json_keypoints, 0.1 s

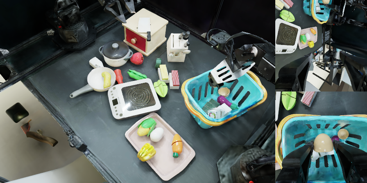R 129 -208 160, 10 38 -92, 97 -25 0, 38. L 1 81 331, 1 -83 -55, 2 -55 83, 59. Camera -391 -363 772, 40 41 -82, 71 -70 -1
{"right": {"points": [117.3, -253.4, 270.0, 100.9, -200.8, 159.5, 157.3, -215.5, 159.5]}, "left": {"points": [-0.2, 181.2, 397.7, 1.8, 59.3, 364.5, 0.0, 103.0, 298.4]}}

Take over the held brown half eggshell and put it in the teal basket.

{"right": {"points": [120.5, -251.3, 228.9, 107.0, -205.3, 115.9, 156.2, -219.6, 115.9]}, "left": {"points": [-0.1, 181.1, 397.9, 1.8, 59.0, 364.9, 0.0, 103.3, 298.1]}}
